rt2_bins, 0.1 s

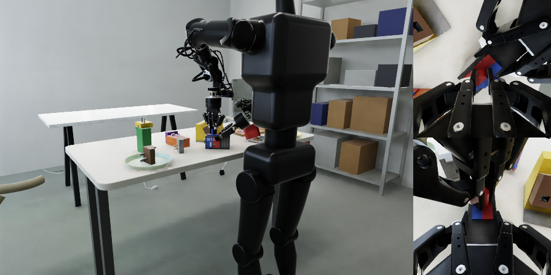R 312 62 54, 53 62 -59, 75 -66 -1, 45. L 327 78 83, 0 0 -100, -100 -7 0, 19. Camera -728 878 369, 79 -57 -23, -59 -81 0

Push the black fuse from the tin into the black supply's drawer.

0 128 128 128 128 128 128 255 128 128 128 128 128 128 255
